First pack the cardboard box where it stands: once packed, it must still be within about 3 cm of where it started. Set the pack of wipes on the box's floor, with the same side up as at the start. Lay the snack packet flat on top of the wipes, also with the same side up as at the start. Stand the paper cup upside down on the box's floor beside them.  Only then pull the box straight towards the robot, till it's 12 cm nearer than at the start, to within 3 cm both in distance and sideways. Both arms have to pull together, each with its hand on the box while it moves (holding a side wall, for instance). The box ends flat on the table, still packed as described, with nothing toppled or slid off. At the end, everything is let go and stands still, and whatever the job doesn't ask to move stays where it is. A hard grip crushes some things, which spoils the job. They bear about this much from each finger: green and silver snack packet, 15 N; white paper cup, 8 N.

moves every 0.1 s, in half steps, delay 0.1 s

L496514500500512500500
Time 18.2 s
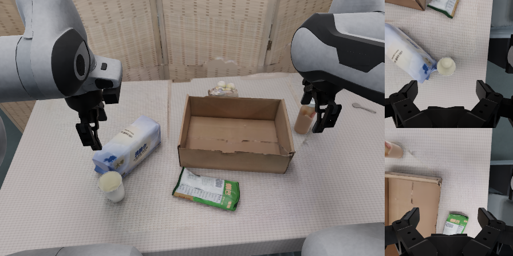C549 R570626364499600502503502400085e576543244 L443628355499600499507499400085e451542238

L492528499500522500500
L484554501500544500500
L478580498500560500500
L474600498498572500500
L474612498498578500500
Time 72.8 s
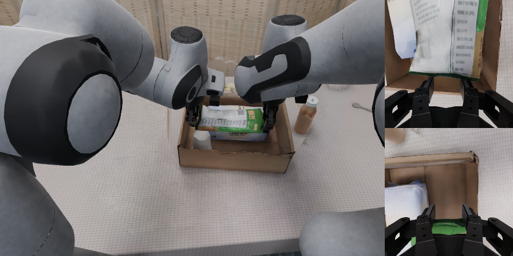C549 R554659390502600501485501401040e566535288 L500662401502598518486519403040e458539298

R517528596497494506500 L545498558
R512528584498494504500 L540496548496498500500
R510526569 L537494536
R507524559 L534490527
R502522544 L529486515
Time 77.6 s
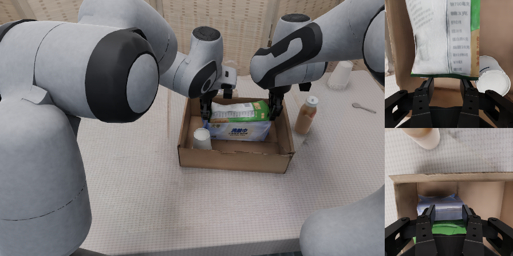C549 R564672412500600499489499401040e578543316 L509674417501599516489516402040e464550319

R524504484 L470498495
R521504486 L471498493
R519504486 L472498493
R519504486 L472498493
R519504486 L472498493
R519502486 L473498491
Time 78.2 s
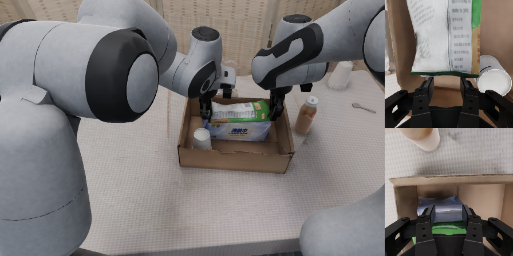C549 R565673411500600499489499401040e578543316 L508674417501599516489516402040e463550319

R515498487 L479496490
R511492489 L487492491
R507488493 L497490492
R503488494 L503490494
R500490496 L504496496
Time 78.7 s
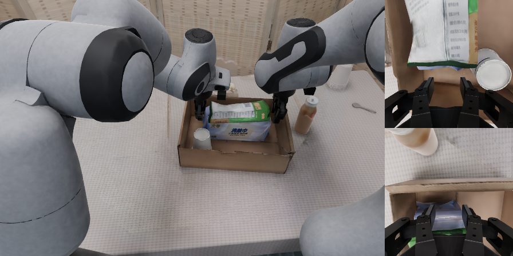C549 R567673410500600500488500401040e578542315 L505674417501599517488517402040e462549318

R498496498 L504500498
L504504498
R496504500 L506504501
R496504502 L506504501
R496504502 L504504500
R496504502 L504504500
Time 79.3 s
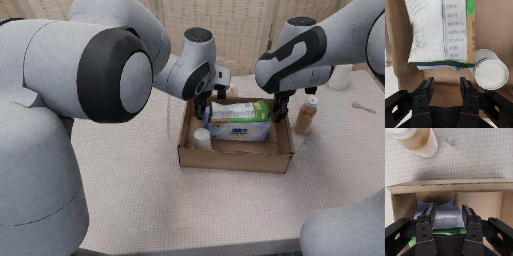C549 R568672409501600501488501401040e578542313 L505673416502599517488517402040e462549317

R496504502 L502504502
R496504502 L502504502
R496504502 L502504502
R496504502 L502504502
R504480502 L494480503
R512456501 L487456505
R520438496498482502500 L476438502496480498500
R527424492500464500500 L464424501496462498500
R527436486500444500500 L458434498494442497500
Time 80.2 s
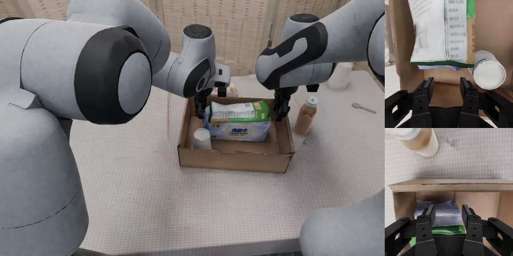C549 R569668409499600500496500400040e577541311 L504669416502599515495515401040e462548315

R522456482500432498500 L458454494494426497500
R516476477500424498500 L465474493492418497500
R513490473500420498500 L471488491492416497500
R513496471500420500500 L475492492492414495500
R515494471500420500500 L477490492492414495500
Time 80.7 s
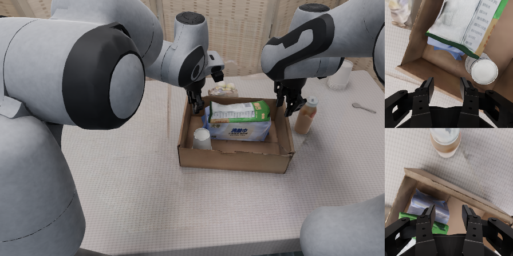C549 R571664407499600499545500411040e576539306 L498665414499599511542510410040e461545312

R517492471502420498500 L474488494492414495500
R517490473504420498500 L474486496492414497500
R515490473504420498500 L472484495492414497500
R515490473504420498500 L474484496492412497500
R514490475504420498500 L474484494492414495500
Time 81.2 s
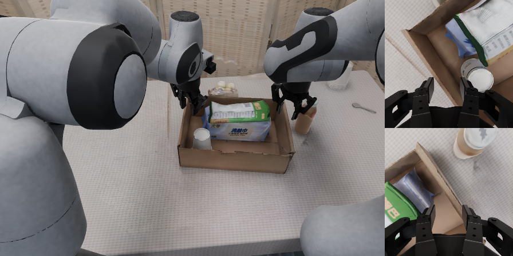C549 R573665403499600498582500443040e576538305 L494666413499600505580504440040e461545312

R514490475506422499500 L472484493492414495500
R514510479506436499500 L476504494494430497500
R512530483506450499500 L480522496494444499500
R509548487504472498500 L488542497496464502500
R509558493504486498500 L492560497498478502500
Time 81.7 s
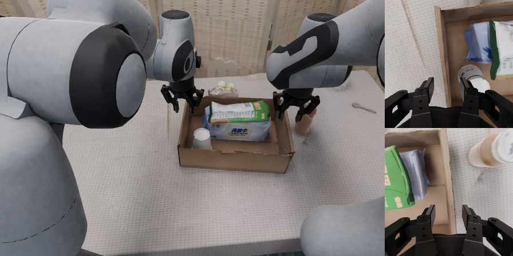C549 R575668399499600499599501485040e576538304 L490667411501600500598499482040e461546313

R508562501502494498500 L496566500498488502500
R509562507 L497566506502492502500
R509552509 L497552508502492502500
R511544511 L497538510504492500500
R511528511 L497522510504494500500
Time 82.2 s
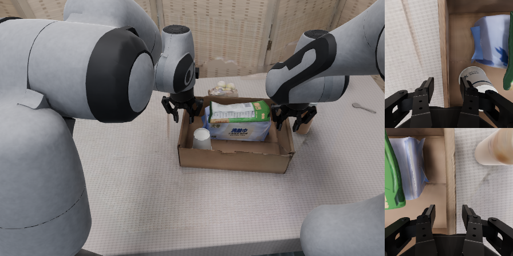C549 R574676398498600499599501489040e578540308 L490677410500600498599499485040e462549317

R511516511 L497510510504494500500
R511508511504504496500 L497502508504494500500
R511504511504504496500 L497500508504494500500
R509504509 L497500508504494502500
R506506505 L495500508504496502500
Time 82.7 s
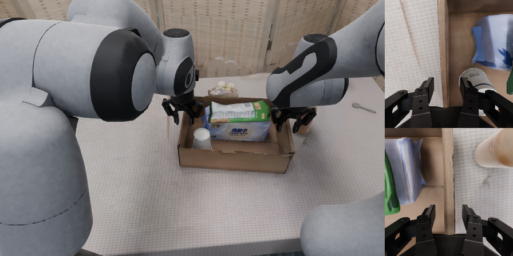C549 R575678399499600500599501488040e579540310 L490679411501600498599499486040e463550318

R502506502 L495502508
R500504502 L498502504
L498502502
hold
L498504500
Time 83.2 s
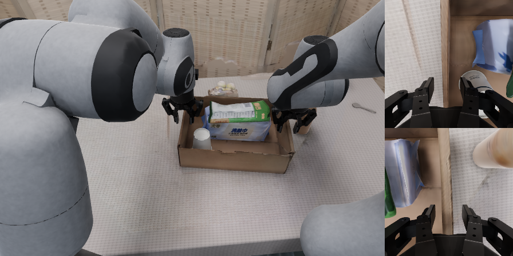C549 R576679399499600500599501487040e579541311 L490679411501600500599499488040e463550318

L496504500
L496502502
L496500502
hold
hold
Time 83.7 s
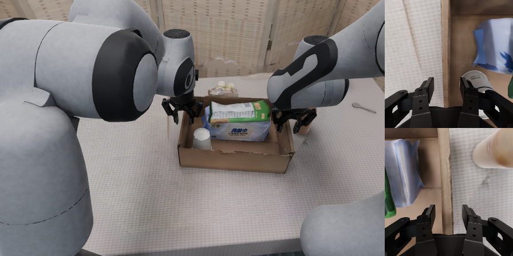C549 R576679399499600500599501487040e579541311 L490679411500600500599500487040e463550318

hold
hold
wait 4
R500500498498500500460 L500500500500500500460
R500500498498500500460 L500500500500500500460
R500500498498500500462 L500500500500500500461
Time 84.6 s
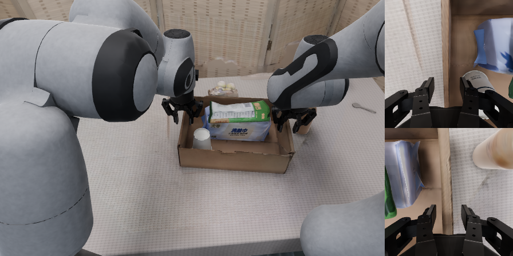C549 R576679400499600500599501487031e579541311 L490679411500600500599500487031e463550318

R500500498498500500477 L500500500500500500476
R502500498498500500487 L496500500500500500490
R502500498498500500487 L498500500500500500490
R502500498498500500487 L498500500500500500490
hold
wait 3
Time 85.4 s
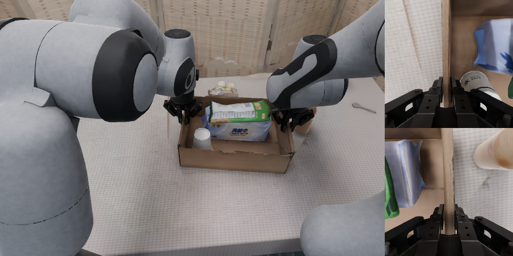C549 R575679400500600500599500488013e579541311 L490679411500600500599500488011e463550318

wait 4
R504496498 L498496500
R504492498 L498492500
R503492490 L499492492
R504490480 L500490482
R506490462 L499490464
R507490444 L501490446
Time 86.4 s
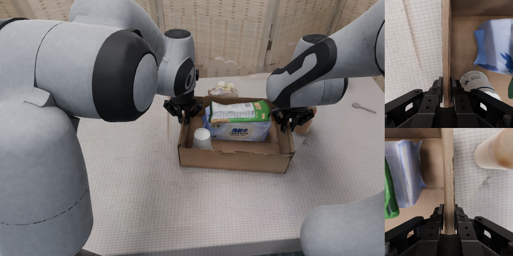C549 R575679399500600499599500488013e579541310 L490679411500600500599500488011e463549317

R509490425 L503490424
R511490407 L505490406
R512490397 L506490396
R512490395 L506490390
R511488399506500497490 L506490392
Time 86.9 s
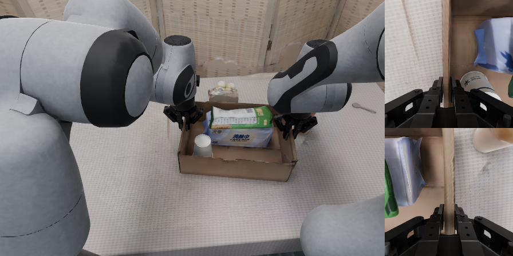C549 R576679390499600497599501488013e577539305 L490679403500600501599500487011e462546313

R513488407508500497490 L505490400
R511488427510500497490 L504490418
R510488439510500497490 L501490428
R507488448510500497490 L500490438
R506488456512500497490 L499488444
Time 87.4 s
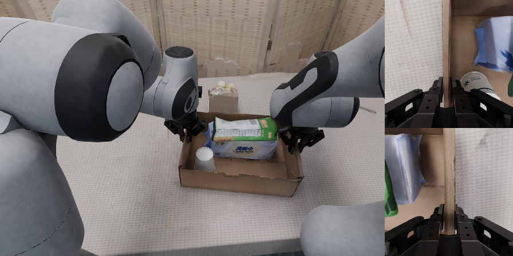C549 R577679377499600495599501488013e572536296 L492679390500600500599500486011e461542305

R508488461512500497490 L499488448
R507488469512500497490 L500488456
R509490473512500497490 L500490460
R509490473512502497490 L500492460
R509492473512502497490 L500494460
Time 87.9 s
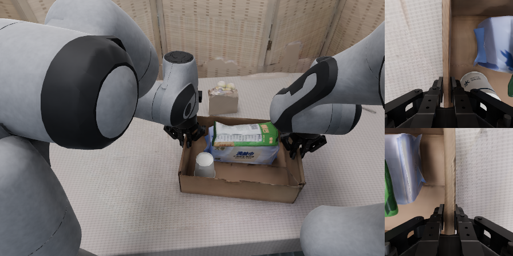C549 R577679373499600495599500488013e571536293 L492679386500600500599500486011e461541303

R508492475512502497490 L502494462
R510494479512500497490 L501496466
R510498483512500497490 L501498468
R509498485510500499490 L501498470
R509498485510502499490 L501498472
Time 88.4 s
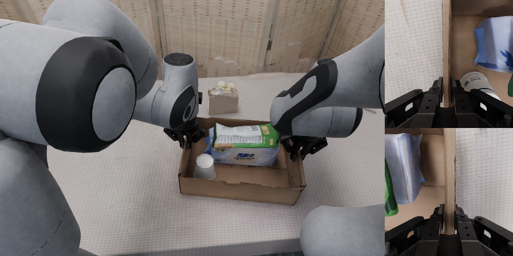C549 R577679371499600495599500488013e570535291 L492679385500600501599500486011e460541302

R509498485510502499490 L501498472
R509498485510502499490 L501498472
R509498485510502499490 L501498472
R507498487510502499490 L500498476
R505498486510502497490 L499498484
R505496488510502497490 L499498492
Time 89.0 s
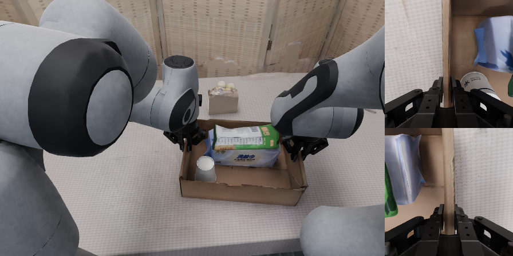C549 R577679371499600496599501489013e570535290 L492679382500600501599500489011e460540300

R505496490508502497490
R505496494506502499490
R504496500 L498498504
R502496504 L496498504
R501496506 L495498506
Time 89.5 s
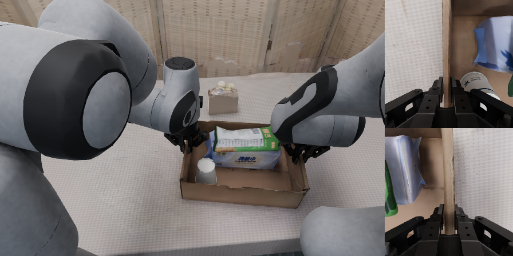C549 R578679369500600500599500488013e568535288 L492679381500600500599500488011e460540299

R501496506 L495498506
R501496506 L495498506
R501496506 L495498506
R501496506 L495498506
R501496506 L495498506
R501496506 L495498506
R501496506500500500527 L495498506498500500530
R501496506500500500527 L495498506500500500530
R503496506500500500527 L497498506500500500530
R500500498498500500517 L503498508502502498519
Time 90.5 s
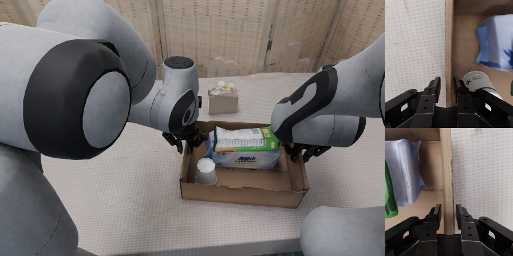C549 R578678370500600502599500487029e568535287 L490679381499600499599501489027e460540299

R493508493494498501506 L515498507502502498507
R489512489494498501500 L520500504
R489512489494498501500 L520500502
R491512491494498501500 L516502501
R490510495 L510504501
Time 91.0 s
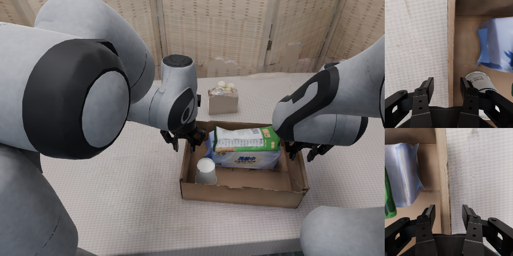C549 R579678370500600501599500486040e568535286 L491679381499600499599501487040e459540299

R490508497 L504504502
R492508501 L502504502
R494506503 L500504502
R496506504 L500504502
R499504506 L500504502
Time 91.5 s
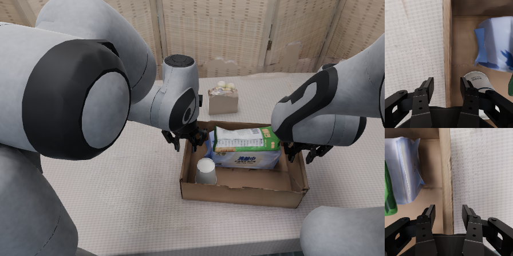C549 R578679369500600500599500487040e568535287 L492678381499600499599501487040e459540299

R499480506 L500484502
R501458506 L502464502
R502420504 L500426502
R504384500 L498388496
R506356497 L497362492
